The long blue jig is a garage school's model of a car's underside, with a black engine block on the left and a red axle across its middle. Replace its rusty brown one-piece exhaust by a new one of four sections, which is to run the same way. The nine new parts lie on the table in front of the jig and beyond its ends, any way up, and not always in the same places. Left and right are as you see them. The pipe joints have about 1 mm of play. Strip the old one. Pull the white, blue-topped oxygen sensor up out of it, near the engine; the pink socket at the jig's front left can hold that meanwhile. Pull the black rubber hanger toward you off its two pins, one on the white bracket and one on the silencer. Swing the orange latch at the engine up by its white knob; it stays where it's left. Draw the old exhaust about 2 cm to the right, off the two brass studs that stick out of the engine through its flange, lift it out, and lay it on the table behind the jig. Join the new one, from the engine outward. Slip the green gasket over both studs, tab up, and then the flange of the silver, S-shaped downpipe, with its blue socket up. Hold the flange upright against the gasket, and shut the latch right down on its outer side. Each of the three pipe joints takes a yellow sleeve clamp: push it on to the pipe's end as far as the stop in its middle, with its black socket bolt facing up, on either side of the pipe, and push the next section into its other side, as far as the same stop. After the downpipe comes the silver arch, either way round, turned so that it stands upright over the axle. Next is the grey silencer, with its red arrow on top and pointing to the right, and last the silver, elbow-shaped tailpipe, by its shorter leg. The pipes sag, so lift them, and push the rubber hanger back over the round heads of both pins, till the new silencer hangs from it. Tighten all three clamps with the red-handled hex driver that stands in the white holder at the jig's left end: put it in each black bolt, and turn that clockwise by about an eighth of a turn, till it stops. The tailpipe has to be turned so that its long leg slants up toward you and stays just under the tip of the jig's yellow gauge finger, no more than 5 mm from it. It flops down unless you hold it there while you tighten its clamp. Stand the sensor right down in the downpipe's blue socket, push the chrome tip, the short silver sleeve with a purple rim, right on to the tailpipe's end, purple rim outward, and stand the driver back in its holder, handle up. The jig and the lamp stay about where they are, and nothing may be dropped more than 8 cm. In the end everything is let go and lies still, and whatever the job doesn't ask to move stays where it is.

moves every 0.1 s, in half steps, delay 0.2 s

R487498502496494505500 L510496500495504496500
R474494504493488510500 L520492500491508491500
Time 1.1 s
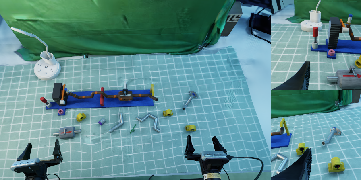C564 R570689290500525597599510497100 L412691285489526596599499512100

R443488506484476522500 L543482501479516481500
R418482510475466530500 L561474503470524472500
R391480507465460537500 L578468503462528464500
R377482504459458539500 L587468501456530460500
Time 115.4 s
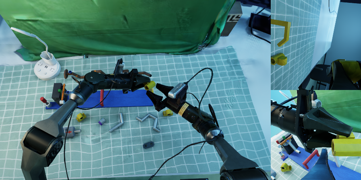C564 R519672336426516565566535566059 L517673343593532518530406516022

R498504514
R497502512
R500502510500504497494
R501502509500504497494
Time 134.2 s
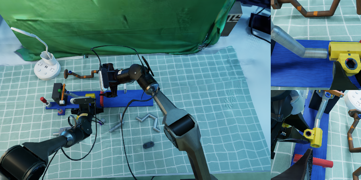C564 R462691350424565510486469594097 L449714339496560580600500505024

L500506497
hold
hold
hold
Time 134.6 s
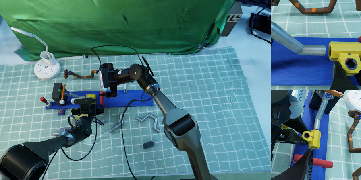C564 R462691351424565510486468594097 L449715339497561579600500504024

hold
L498498501503500500490
L496498501504500502490
L494498502
L494496505
L492494506
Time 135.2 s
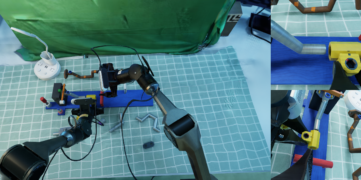C564 R462691351424565510486468594097 L449716338497561579600500503024

L491494504
L491494504
L491494504
L491492504
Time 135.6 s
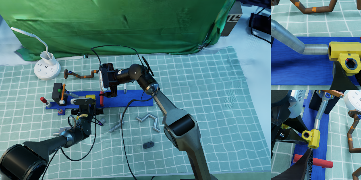C564 R462691351424565510486468594097 L448716338497561579600500503024

L494492505
L495492503
L497492502
L495492503
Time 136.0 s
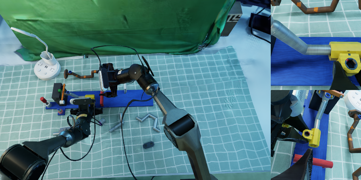C564 R462691351424565510486468594097 L448716339497561579600501503024

L494492502
L492492503
L491494501
L488494501
L486494501
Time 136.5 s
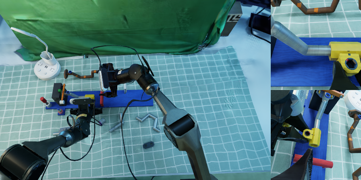C564 R462691351424565510486468594097 L447716339497561580600501503024

L483496500
L481496501
L484496499
L487496499
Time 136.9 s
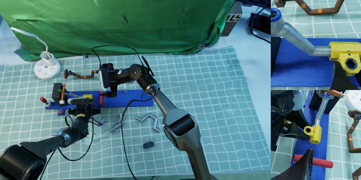C564 R462691351424565510486468594097 L444715339496560580600501504024

L490498500
L494498499
hold
hold
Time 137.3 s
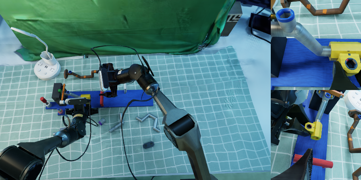C564 R462691351424565510486468594097 L442715339496560580600501504024

hold
hold
hold
hold
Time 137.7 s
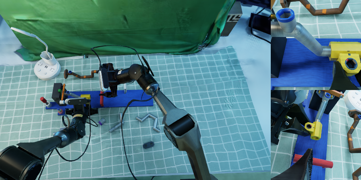C564 R462691351424565510486468594097 L442715339496560580600501504024

hold
R512486503500504500500 L500498500
R527472507500508500500 L503500500
R563446516501520502500 L503500500500500500507
R594420521500530503500
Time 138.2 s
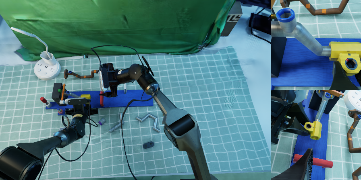C564 R463691351424565511486468594097 L442715339497560580600501504024

R622408523500540503500 L503500500500500500514
R636406525500546503500 L503498500500500500513
R648418517497550502500 L503494493500500500507
R653430508494552502500 L503490488
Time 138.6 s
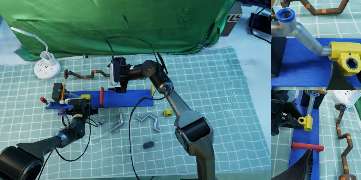C564 R480677353426564522503470595097 L442715339497560580600501504035

R657446496491554501500 L503482470
R660458486491556501500 L508476457
R662474475490560503500 L518472446497510500500
R662488468488560504500 L526472440498514497500
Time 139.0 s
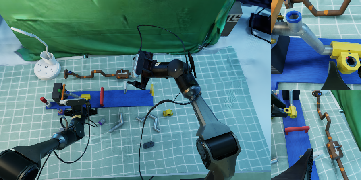C564 R505667353434565539530476592097 L442712335496560580600500505035

R657506458484562504500 L550474432495528494500
R654520451482562506500 L568478427495538489500
R640534444481558504500 L593480421491550487500
R627542443482556503500 L611482415489558488500
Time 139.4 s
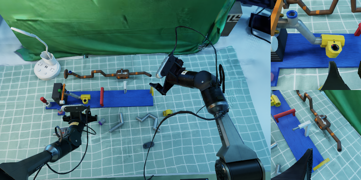C564 R531666346448568551559486579097 L447706325507560580600495495035

R606544446484550504500 L631486416483566490500
R594546450485546503500 L641490419481570494500
R576540458488538504500 L653500435475570503500
R562538463490532503500 L657504451474570511500
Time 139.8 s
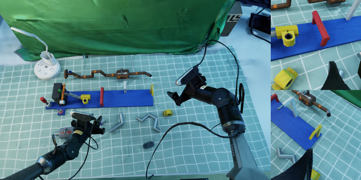C564 R551674335462574556581497559097 L469703312539565565590486460035

R546530472493524500500 L646518474475560520500
R530518483496514498500 L597524484484540522500
R525514487498512497500 L590532495484532526500
R521510492499510498500 L587538509488528528500
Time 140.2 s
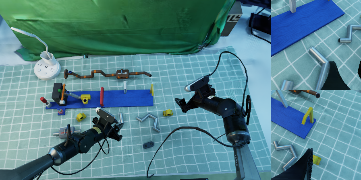C564 R557679331466576556587502550097 L489703309551573545576486437035

R519510492499510498500 L597542519488528528500
R515506497500506497500 L584544524493522527500
R510502497502504496500 L572542525494516526500
R510502500502504496500 L555538522496512522500
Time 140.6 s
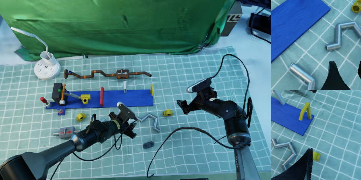C564 R558680329468577555588503547097 L504708313546582534569492428035

R510502500 L545534522498510518500
R510502500 L532528517499506513500
R508502501 L525526514500504510500
R507500500 L517520507499504508500
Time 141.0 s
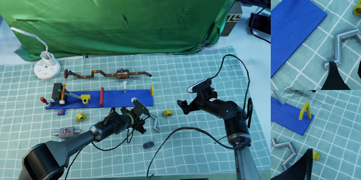C564 R559680329468577555588503547097 L511713317540586532566497425035

R504500499 L514516502497504507500
L510512497499502506500
L506510495
L505510494
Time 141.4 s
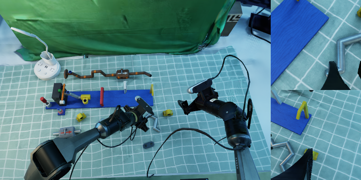C564 R559680329470577556589501546097 L513714319538587532566499425035

L505510494
L505510494
L504508495
L503504498
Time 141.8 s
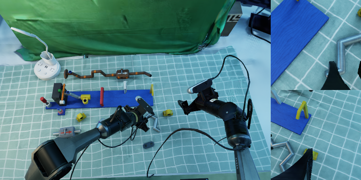C564 R560680329470577557589501546097 L513715319537587532566500424035

hold
hold
hold
hold
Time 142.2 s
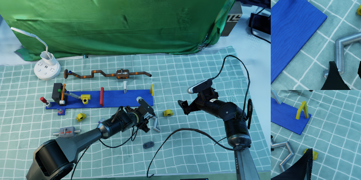C564 R560680329470577557589501546097 L514715319537588531565500424035

L504506502
L507514507
L514524512
L519532516502502499500
L520528518
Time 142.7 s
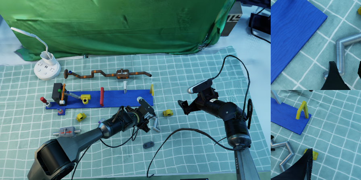C564 R560680329470577557589501546097 L515718319536588531565500424035

L517524517
L513514515
L509508513
L507500513505500497488
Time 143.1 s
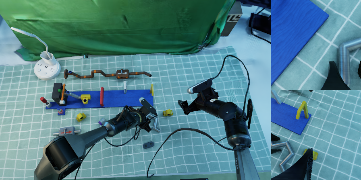C564 R560680329470577557589501546097 L517723321536588530565500424035

L504496509505500497488
L504496509503500498494
L503496508
L502496506
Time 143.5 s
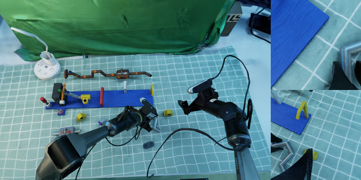C564 R560680329470577557589501546097 L517724321536588531565500424025

L501498504
L501498504
hold
hold
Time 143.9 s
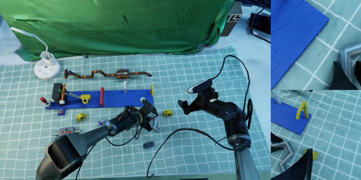C564 R560680329470577557589501546097 L518723322537588531565500424025

hold
hold
L500500500500500500482
L500500500500500500482
L500500500500500500492
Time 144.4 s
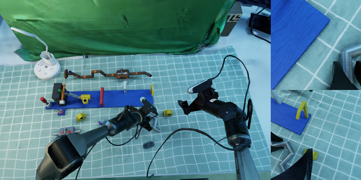C564 R560680329470577557589501546097 L518723322537588532565500424014

L500500500500500500493
L500500500500500500493
L500484500
L499468498
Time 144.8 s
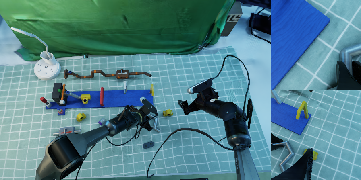C564 R560680329470577557589501546097 L518723322537587532565500424014

L499454498
L498444497
L500454497
L500468497
L501482494
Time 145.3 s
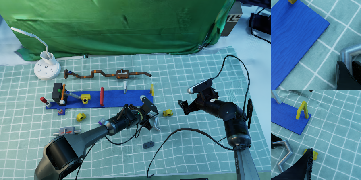C564 R560680329470577557589501546097 L518718322536588532565501424014

L501486494
L501486494
L501486494
L502488496
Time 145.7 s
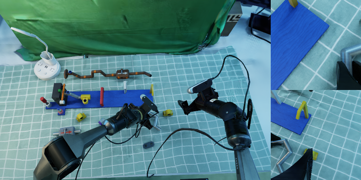C564 R560680329470577557589501546097 L517717322536588532565501424014

L502492496
L503496498
hold
hold
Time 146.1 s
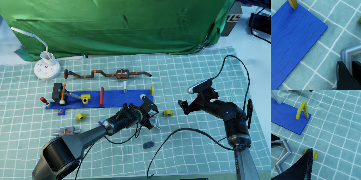C564 R560680329470577557589501546097 L518716322536588532565501424014

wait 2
R481498501498496504500 L491492504506502498490
R462494502496494508500 L483484507514504495490
R421488507491488514500 L460464519530506493490
R387480510488484521500 L442448532543508488490
R361478512481478526500 L423430543554512483490
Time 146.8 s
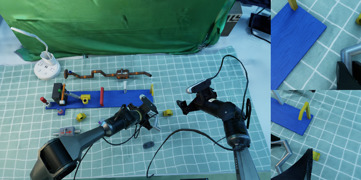C564 R555679330467576555588504548097 L516713322539585535563504422014

R351480511478476528500 L413416547560514477490
R347478509477476529493 L409410548557518474490
R344478509478478531493 L411408544553522472490
R351478509479478530476 L418412537545524473490
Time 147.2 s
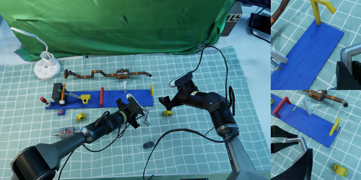C564 R532675332450575543580520557095 L501700329549566556558523422014

R358478508480480527479 L427418528537528473490
R374480507480482524472 L434432521529526479490
R387482504484482522481 L443440514522524482490
R405486502484484519479 L454452508515520487490
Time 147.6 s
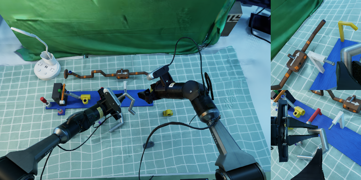C564 R508672333436571530569536563062 L487685336564543563552535423014

R417488501487486517487 L460462506512518489490
R434490501489488513487 L472470505509516491490
R447492501491490511492 L477474506505512494490
R463494500493494507494 L487482502502508496490
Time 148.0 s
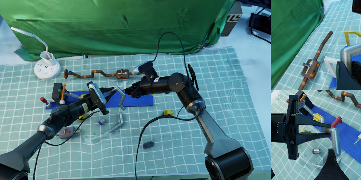C564 R494670334428566521561546565039 L480678338572534560547540421014

R474498499495496506500 L491492501500506497490
R483500497495496503500 L496496501
R489500498497496502500
R492500499
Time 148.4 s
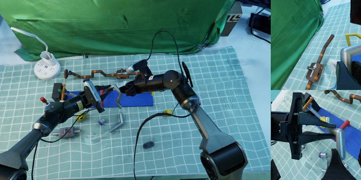C564 R491669334426565519559548565033 L478676339575532558544542420014

R492500499
R493500497
R493500497
R496500498
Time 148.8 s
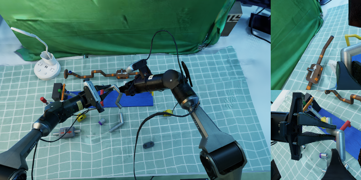C564 R490669334426565518558549565033 L478675339576531557544541420014

L500504500
L500504500
L500504500
L500504500
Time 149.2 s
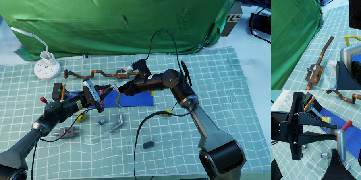C564 R490669334425564517557550565033 L478675339576531557544540420014

L500504500
L500504500
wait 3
R495504503
R489510505
R483516507
R481516508
R484514512504502502500
R488508514504504502500
R489508513504504502500
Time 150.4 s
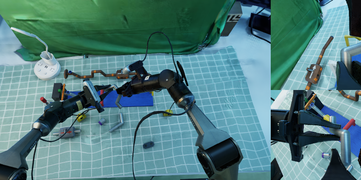C564 R487672334425565515557551565033 L478675339576531557544540420014

R489510513
R489512513
R491510511
R493506510
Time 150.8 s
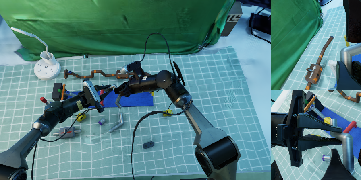C564 R485673335425564515557551564033 L478675339576531557544540420014

R495502511506502501490
R497500510506502501491
R500500510506502501495
R501500509
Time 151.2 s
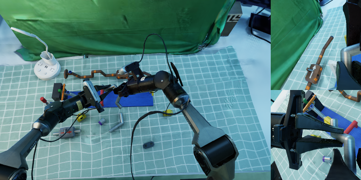C564 R484674335425564515557551564025 L478675339576531557544540420014

R501500509
R501500509
R502500506504502499495
R502502503502500499495
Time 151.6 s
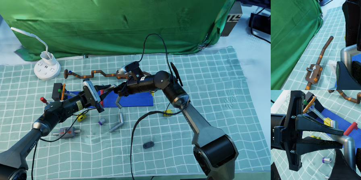C564 R484674336425564517557550565023 L478675339576531557544540420014

hold
hold
hold
hold
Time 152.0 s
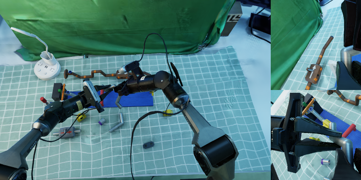C564 R484674336425563518557550565020 L478675339576531557544540420014

R500502497500500500486
R500502497500500500486
R500502497500500500492
R500500500500500500492
R500500500500500500492
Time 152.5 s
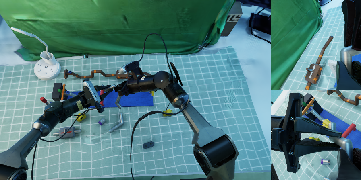C564 R484674336425564517557550565014 L478676338576532557544540420014

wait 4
L498498501500500500516
L498500501500500500516
L500500500500500500511
hold
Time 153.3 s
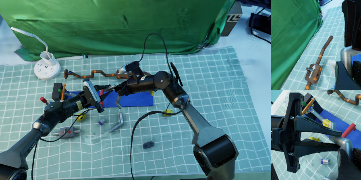C564 R484675336425564517557550565014 L478676339576532557544540420028

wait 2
L494496495
L485494489
L477490482
L476488478
L480490475
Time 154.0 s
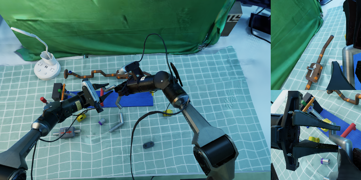C564 R484675336425564517557550565014 L476675338575532557544540420028

L482492478
L487494482
L488494484
L487494482
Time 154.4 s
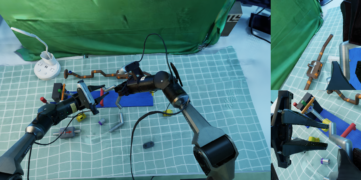C564 R484675336425564517557550565014 L473674336576531557544540420028

L486494483
L490496485
L495496489
L499498491
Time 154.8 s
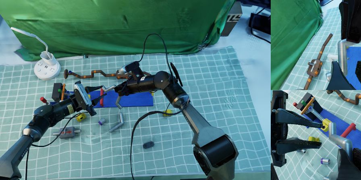C564 R484675336425564517557550565014 L471673334576531557544540420028

L499498491
L500500493
L500500493
L499500496
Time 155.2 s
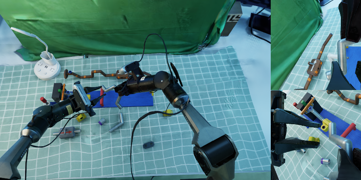C564 R484675336425564517557550565014 L471673334576531557544540420028

hold
hold
hold
hold
